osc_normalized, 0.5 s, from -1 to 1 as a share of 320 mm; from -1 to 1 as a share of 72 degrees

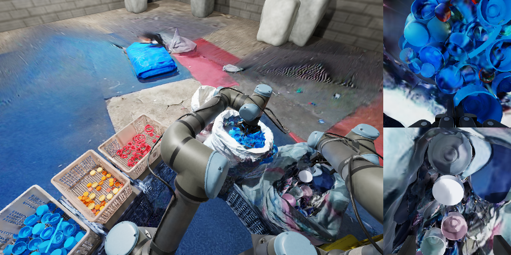R 378 -616 800, 0 0 -100, -43 -90 0, 87. L 553 -232 854, 0 0 -100, -28 -96 0, 4. Camera -91 61 1606, 67 3 -74, 5 -100 1

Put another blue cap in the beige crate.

[0.000, 0.000, 0.000, 0.000, 0.000, 0.000, -1.00, -0.032, 0.118, -0.006, 0.000, 0.001, 0.039, 1.00]
